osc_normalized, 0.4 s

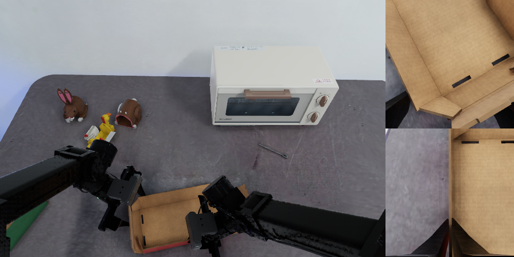R 198 -9 30, -7 59 -80, 98 19 5, 2. L 279 140 37, -10 -50 -86, -95 30 -6, 82. Camera 3 -5 739, 62 -1 -79, -1 -100 1

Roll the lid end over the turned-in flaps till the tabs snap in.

[-0.003, 0.000, 0.000, 0.002, 0.002, 0.003, 1.00, 0.002, 0.001, 0.002, 0.003, 0.006, 0.007, -0.85]
